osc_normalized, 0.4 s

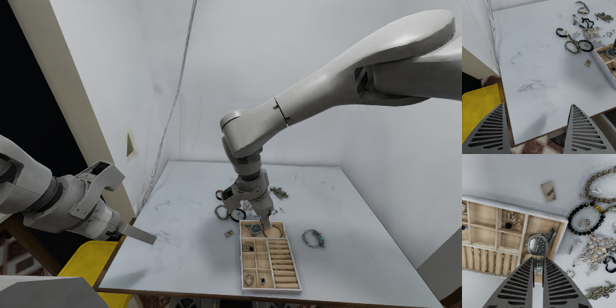R 169 -98 41, 6 -29 -95, 97 23 -1, 17. L 62 274 145, 38 -14 -91, -35 -94 0, 119. Base. Camera -236 23 577, 85 0 -53, 1 -100 2

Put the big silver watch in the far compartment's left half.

[-0.019, -0.009, -0.054, -0.005, 0.006, -0.009, 1.00, 0.000, 0.000, 0.000, 0.000, 0.000, 0.000, -0.98, 0.000, 0.000, 0.000]
